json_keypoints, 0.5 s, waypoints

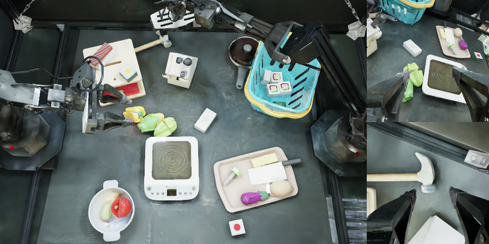R 359 64 69, 27 24 -93, 40 -91 -11, 44. L 21 155 181, 5 -93 -38, -93 -18 32, 60. Camera -287 18 895, 37 0 -93, 2 -100 1
{"right": {"points": [326.1, 35.0, 181.2, 345.7, 92.6, 72.9, 371.5, 34.5, 65.6]}, "left": {"points": [15.3, 265.7, 226.0, -15.9, 147.5, 193.6, 58.8, 162.0, 168.1]}}

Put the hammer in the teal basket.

{"right": {"points": [318.3, 44.5, 147.6, 337.4, 101.5, 39.0, 362.9, 43.5, 31.7]}, "left": {"points": [15.3, 265.7, 226.0, -15.9, 147.4, 193.6, 58.8, 161.9, 168.2]}}
